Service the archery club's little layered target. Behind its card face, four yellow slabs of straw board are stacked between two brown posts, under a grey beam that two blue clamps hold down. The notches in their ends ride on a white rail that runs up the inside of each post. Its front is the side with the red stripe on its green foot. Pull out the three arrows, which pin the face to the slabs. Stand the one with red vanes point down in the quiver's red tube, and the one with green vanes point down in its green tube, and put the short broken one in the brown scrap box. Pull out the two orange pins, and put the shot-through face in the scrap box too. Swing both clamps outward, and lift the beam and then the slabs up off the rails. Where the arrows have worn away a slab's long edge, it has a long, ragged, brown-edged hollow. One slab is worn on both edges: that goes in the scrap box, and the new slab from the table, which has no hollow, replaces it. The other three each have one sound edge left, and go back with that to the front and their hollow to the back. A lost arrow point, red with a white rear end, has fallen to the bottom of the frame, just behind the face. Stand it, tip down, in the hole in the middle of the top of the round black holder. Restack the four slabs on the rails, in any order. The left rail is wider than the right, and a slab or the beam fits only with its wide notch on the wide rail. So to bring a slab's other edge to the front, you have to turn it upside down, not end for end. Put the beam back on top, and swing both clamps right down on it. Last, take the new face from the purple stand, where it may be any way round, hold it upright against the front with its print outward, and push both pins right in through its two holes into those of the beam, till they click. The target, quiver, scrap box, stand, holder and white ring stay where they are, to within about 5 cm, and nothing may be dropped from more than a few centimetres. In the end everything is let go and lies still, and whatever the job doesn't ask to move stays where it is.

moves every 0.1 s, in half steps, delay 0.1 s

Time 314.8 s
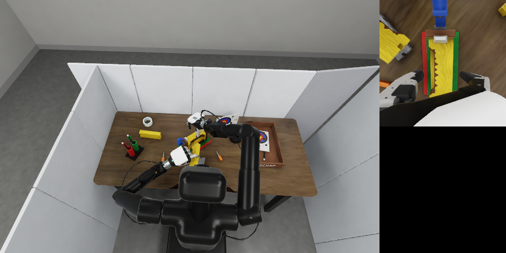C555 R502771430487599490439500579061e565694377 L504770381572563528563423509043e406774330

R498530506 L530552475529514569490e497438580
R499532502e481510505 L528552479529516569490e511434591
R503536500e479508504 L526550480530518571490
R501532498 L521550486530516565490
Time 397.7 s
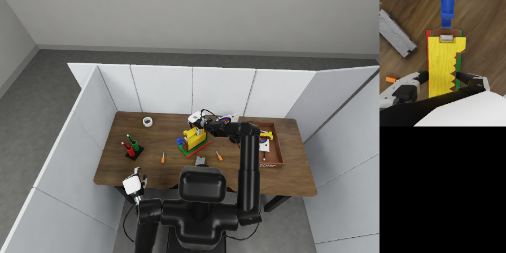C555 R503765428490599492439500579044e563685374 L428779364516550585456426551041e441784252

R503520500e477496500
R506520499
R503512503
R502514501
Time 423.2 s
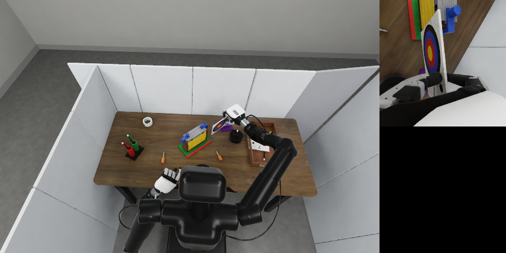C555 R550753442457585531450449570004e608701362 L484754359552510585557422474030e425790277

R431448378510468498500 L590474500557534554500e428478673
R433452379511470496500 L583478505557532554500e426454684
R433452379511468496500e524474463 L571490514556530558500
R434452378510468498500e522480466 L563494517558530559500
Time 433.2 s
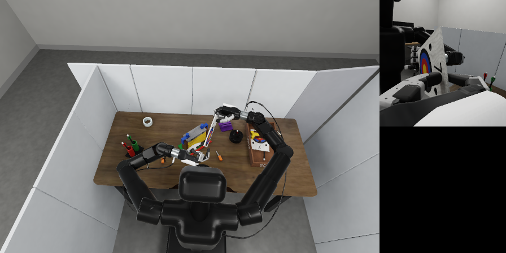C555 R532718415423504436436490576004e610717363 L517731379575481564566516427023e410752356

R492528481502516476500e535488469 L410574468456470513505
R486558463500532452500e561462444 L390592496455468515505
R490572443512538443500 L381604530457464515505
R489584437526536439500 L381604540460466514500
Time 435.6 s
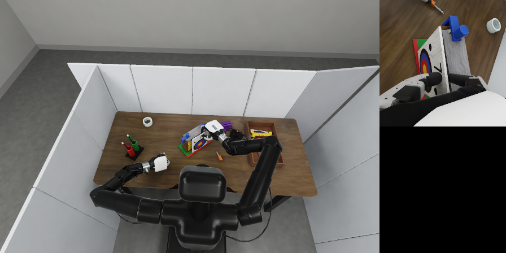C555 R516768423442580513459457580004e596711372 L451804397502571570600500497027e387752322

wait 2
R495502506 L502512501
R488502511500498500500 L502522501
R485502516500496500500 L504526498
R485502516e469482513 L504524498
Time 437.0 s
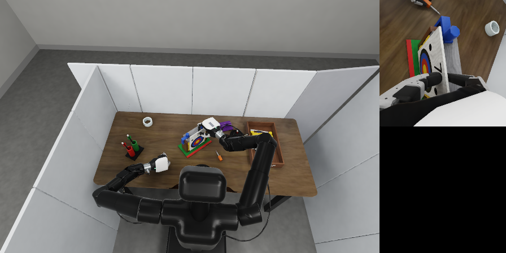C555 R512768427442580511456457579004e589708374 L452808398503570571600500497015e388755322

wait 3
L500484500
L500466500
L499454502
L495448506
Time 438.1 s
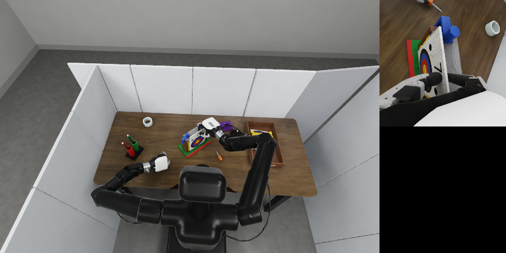C555 R512768427442580511456457579004e589708374 L452806398503569572600500496016e388754322

L501510496e499496504
L498508496
L497508497497500500481
L497506497497500500481
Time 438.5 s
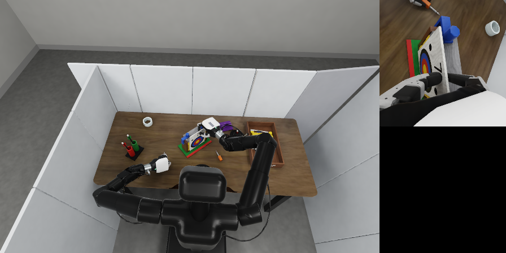C555 R512768427442580511456457579004e589708374 L453808398504569572600498496016e389755322

L494506498497500503489
L494508498497500503489
L497506497499500502489
L497506497
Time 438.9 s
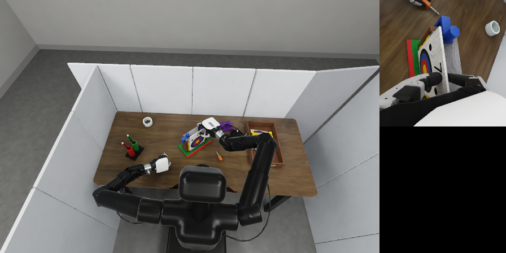C555 R512768427442580511456457579004e589708374 L453808398504569572600498496016e388755322

L497506497
L497506497
L498506499
L498504499
L497504497
L497504497
L498504499
L498504499
L498476499
L497446497
L522410498507488485490
L551382500517476470490
L600390493520474462490
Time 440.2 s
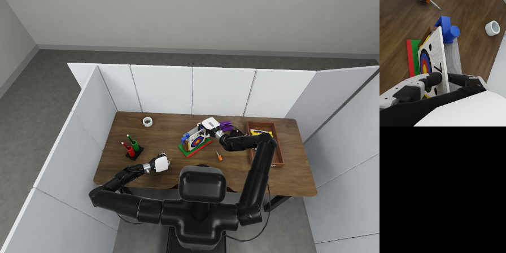C555 R512768427442580511456457579004e589708374 L453801396500571571600496504016e387753321

L633412481517474460490
L657428477515478459490
L662432477515480459490
L662438481514478460490
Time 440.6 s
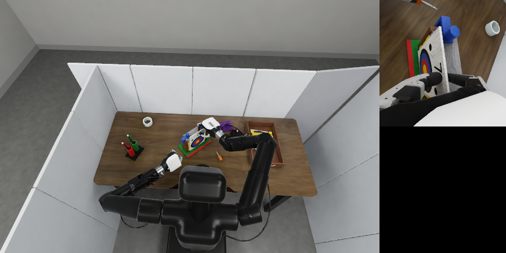C555 R512768427442580511456457579004e589708374 L476788394499563578594475522016e398768319

L662442481513478459490e679636495
L662444490513476452490e712626476
L660450496513470449490
L606466521518468440490
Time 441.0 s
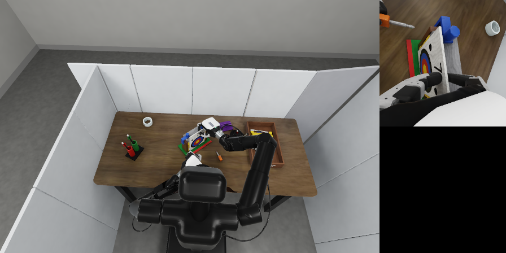C555 R512768427442580511456457579004e589708374 L505779392498553585581451533016e429792317

L557476541524470429490
L499492546520478449490e626518427
L474506538512486469490
L467502525507490485490
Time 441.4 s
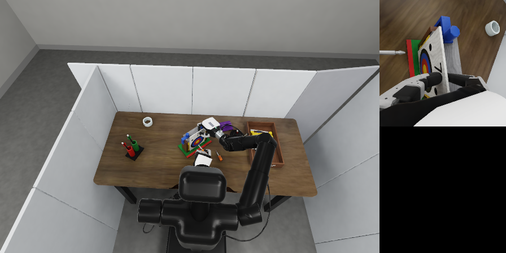C555 R512768427442580511456457579004e589708374 L518776397505541591553422532016e459799307

L473498514502492494490e518500487
L485488506504494495490e512500492
L488486506504496495490
L488486506505496497490
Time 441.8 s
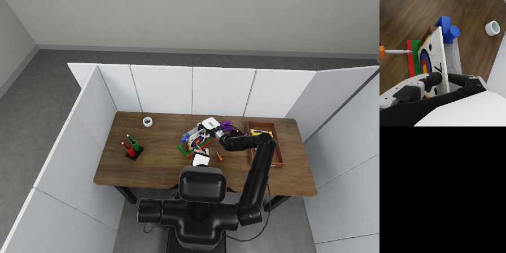C555 R512768427442580511456457579004e589708374 L515778399504541591550420533016e463800303

L486484504504496498490
L489488504
L493492502
L496498502
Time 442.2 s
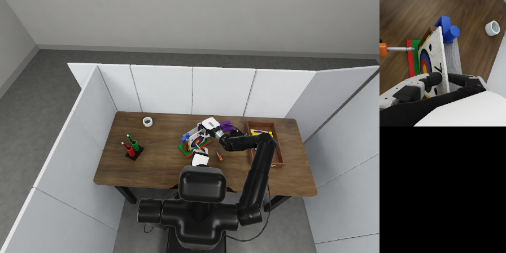C555 R512768427442580511456457579004e589708374 L514776399503539592549419533016e463800303

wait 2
L493496505502500501490
L486494512503502503490
L482494516
L482496519e518500494
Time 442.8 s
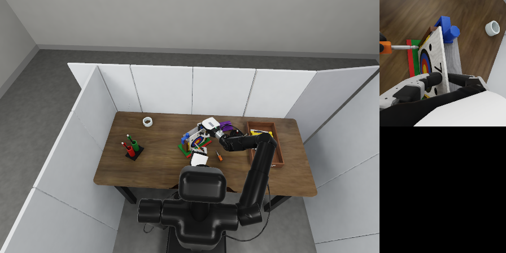C555 R512768427442580511456457579004e589708374 L512776401503539592549419533016e462800304

L493496512e526500487
L495498506
hold
hold
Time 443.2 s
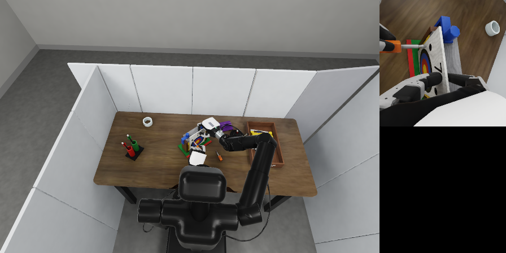C555 R512768427442580511456457579004e589708374 L510775403503538593549419531016e464799304

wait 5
L496500505
L492500509
L492500509
L492502509e514500496
L491500511e515498497
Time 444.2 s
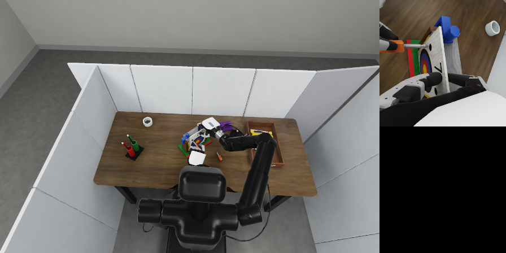C555 R512768427442581511456457579004e589708374 L509775404503538593549419531016e464799304

L488500511
L490502510
L486502514
L487504513
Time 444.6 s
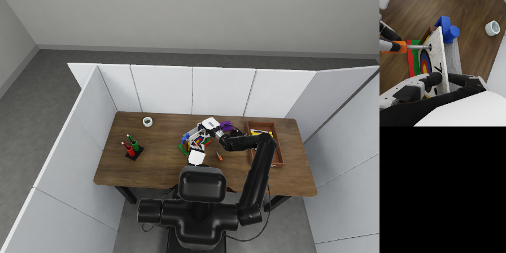C555 R512768427442580511456457579004e589708374 L509774405505537593550419530016e465799304

L500500500500500500490
L500500500
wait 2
L500502497502496501490
L503506493505492504490
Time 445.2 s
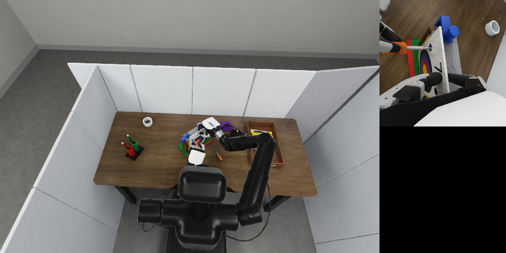C555 R512768427442580511456457579004e589708374 L510774406505537593550419529016e466799304

L501506493503494503490
L498508493
L498504496e512500489
Le512500492
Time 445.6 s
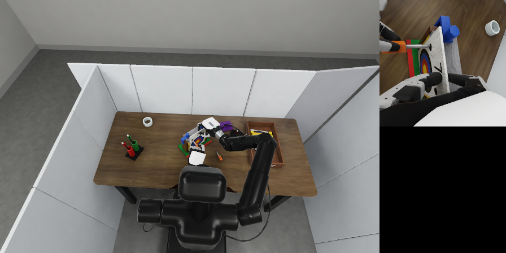C555 R512768427442580511456457579004e589708374 L509775405501535594551419530016e467799303

hold
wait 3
L497500503
L496500505
L495498506
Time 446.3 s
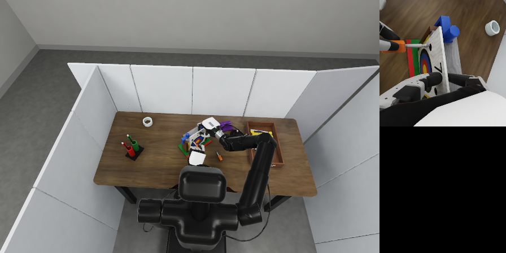C555 R512768427442580511456457579004e589708374 L509776405501535594550419530016e468799302

L495500509
L491500511
L490500512
L487500513
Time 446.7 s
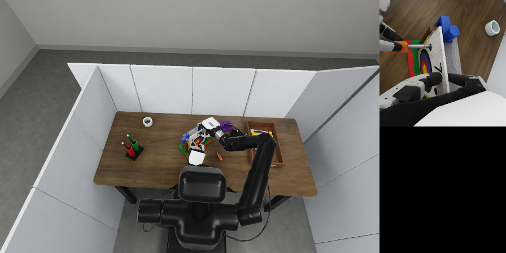C555 R512768427442580511456457579004e589708374 L508776406502536593550419530016e468799303

L487500513
L486500514e502500507
L486500514e502500507
L488500511
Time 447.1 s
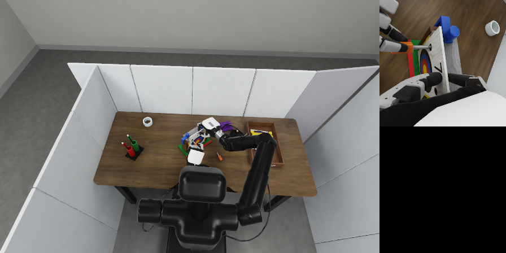C555 R511768427442580511456457579004e589708374 L507776408502535593551419530016e467799305

L493498505
L496498502
L496498502
L496500502
L496500502
L497500503
hold
L495500506
L491500511
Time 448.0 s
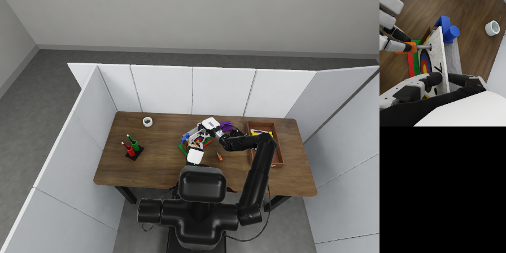C555 R511768427442580511456457579004e589708374 L506776409502535593551419530016e467799305

L492500509
L492500509
L492500509
L494500508
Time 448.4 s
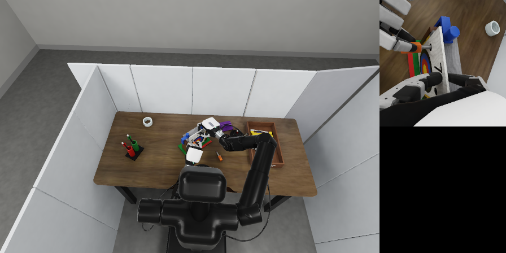C555 R511768427442580511456457579004e589708374 L505776411502536593550419530016e467799307

L492500509
L491500511
L492500509
L492500509
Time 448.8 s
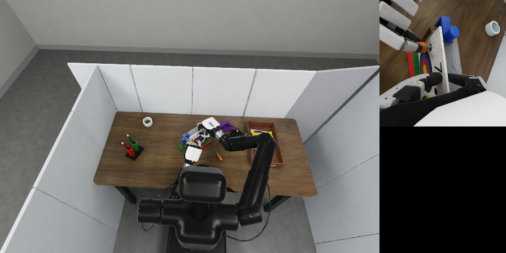C555 R511768427442580511456457579004e589708374 L504776412502536593550419531016e466799308

L491500511
L492500509
L492500509
L491500511
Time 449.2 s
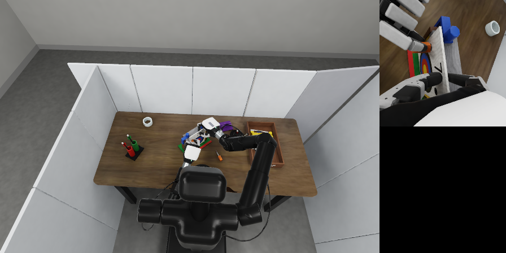C555 R511768427442580511456457579004e589708374 L502776414501536593550419530016e465799310

L492500509
L494498508
L493498505
L492500504
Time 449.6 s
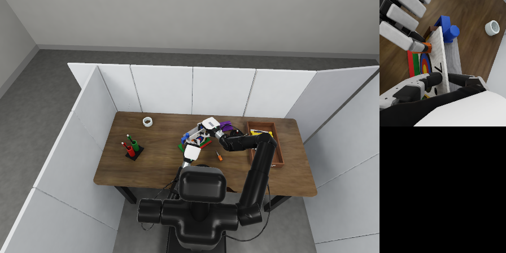C555 R512768428442581511456457579004e589709374 L502776415503536593551419529016e464799311

L492498504
L492498504
L492500504
L492500504
L492500504
R502504501495500506500 L492498504502496501521
R505510504490500515500 L492498504500496500521
R502506501493500512518 L492500504500498500511
R502504501496502505518 L503502500500500500505
R500502500499502502509
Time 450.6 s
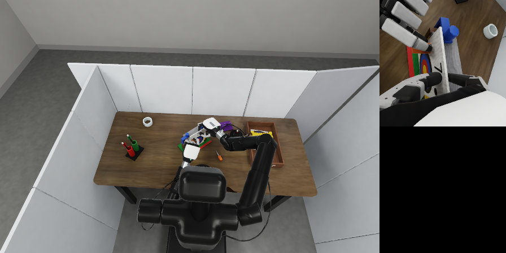C555 R512768428437577508458457580009e590710374 L501775415501535594550419530024e464799311

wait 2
R503504500
R511482506 L509496479
R520462513 L517492460
R546444514519486492500 L494494441499498492500
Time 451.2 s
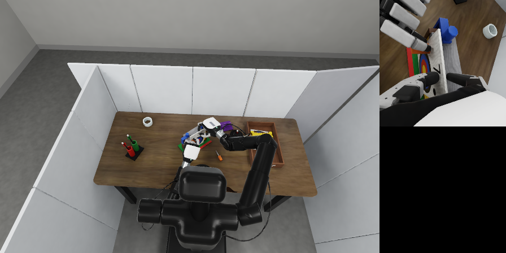C555 R513767428437578507458459581012e592709373 L501775413499535594551419531025e464799308

R568426511540472486500 L471500431497498482500
R597454494552466477507 L427508425494492469500
R618486477560464474507 L396510422492486462500
R617528453559464471510 L381508422490484456500
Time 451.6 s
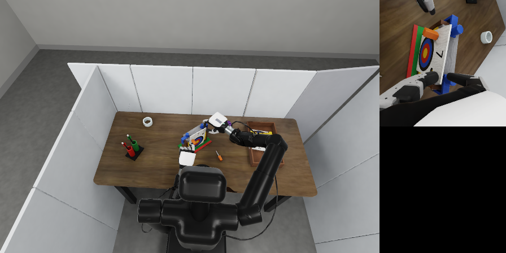C555 R526756425445581520433442546016e601704367 L490775400502539592532412536025e464799294

R616560439558466467508 L379504423489482450500
R598590430553468463510e569552453 L381498422490482443500e521480401
R583604426554468461508e565564455 L382494420489482437500e530474406
R558614434551470462508 L383494419488480444500
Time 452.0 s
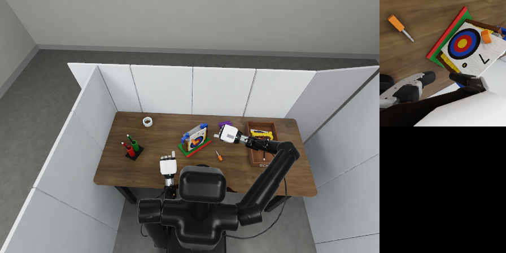C555 R543769414457581540413452505024e611708361 L469776389508544589495411545025e463797278

R537620435549470458506 L386494418491482454500
R507622449548468454505e504560498 L385500420494488467500
R483622461545466451500e488562511 L382506420492490478500
R479590481525482472500 L379512423490494490500e447464426
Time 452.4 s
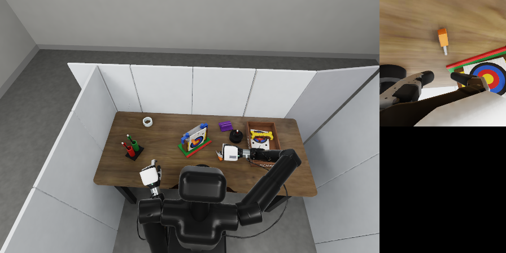C555 R551792403471574561406489469028e616718358 L446776374515546588461421548025e461792263

R482554493509494489500 L382516426489496494500e446460430
R494540498 L425510453493496499500
R500536500e510548485 L472502480496498505500
R500524497e514540483 L504496498
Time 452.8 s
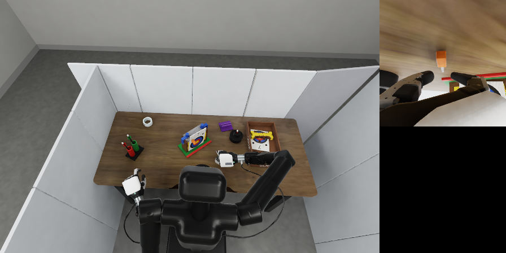C555 R547803401473570566408501461028e613726360 L427779363513550585455427551025e453786253

R503512500 L507496501
R506504502 L507496501
R504502501 L507494501
R503502500 L506496499
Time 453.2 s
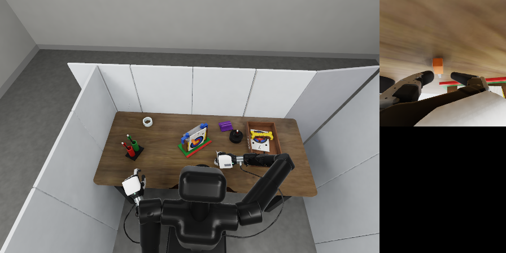C555 R546804401473571565407499462028e614729358 L427779363514550585455426551025e453786252

R504502501 L504498501
hold
hold
hold
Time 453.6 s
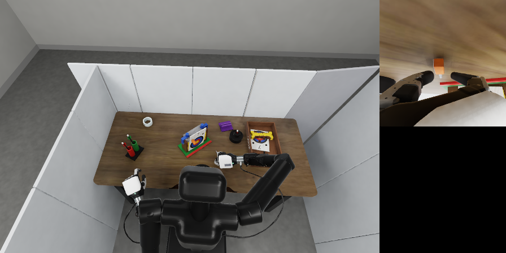C555 R547805401473571565407499462028e614730358 L427779363514550585455426551025e453786252

hold
R500510500
R502522501
R500526500
R498524496e508542481
R492514494e513538477
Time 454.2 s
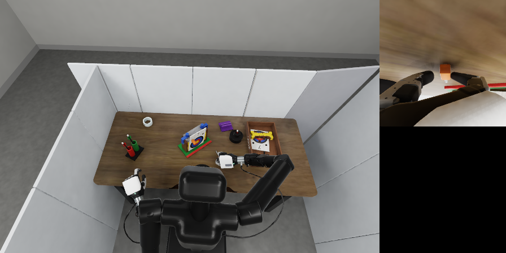C555 R549808402475571566407502463029e614732358 L427779363514550585455426551025e453786252

R495506496
R500502500500500503469
R501502498499500502469
R500502497499500502490
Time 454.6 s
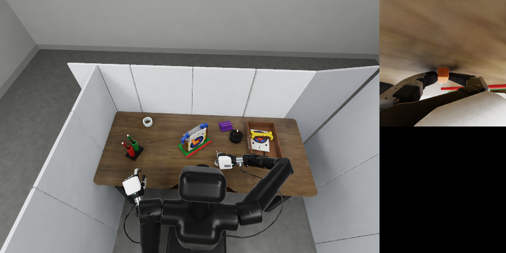C555 R547809402473571566407500462016e615736355 L427779363514550585455426551025e453786252

R498502496499500502490
R498500499500500500490
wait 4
R500472500
R500444500
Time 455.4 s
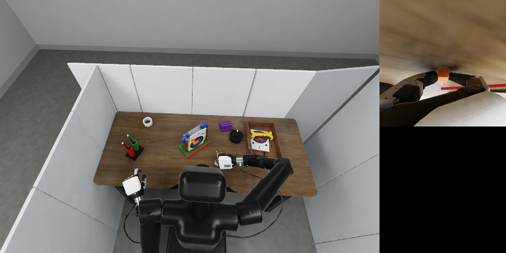C555 R547809401473571565407500463016e616735355 L427779363514550585455426551025e453786252

R491408505508488491490
R482382516513478480490e512414502
R454370532519468474490e484406523
R433368549523466472490
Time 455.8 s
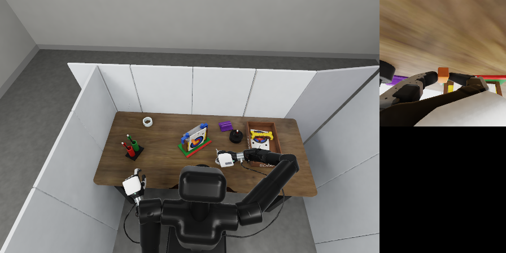C555 R546795401474573564412510454016e617724356 L427779363514550585455426551025e453786252

R427402562523468475490
R425436565519470479490
R449470551510484488490
R471490536505494494490
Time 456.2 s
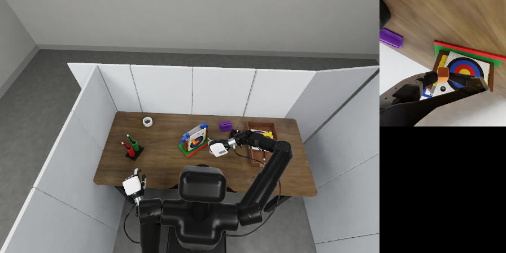C555 R533778412472568568425528440016e607711365 L427779363514550585455426551025e453786252

R487498516
R495500506
hold
hold
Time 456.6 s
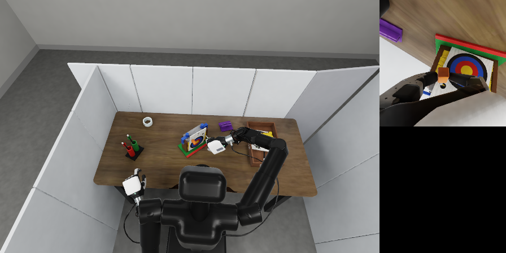C555 R531778415472568568426530440016e603711368 L427779363514550585455426551025e453786252

hold
R492502504
R485506509
R482504513
R483502515
R490500510
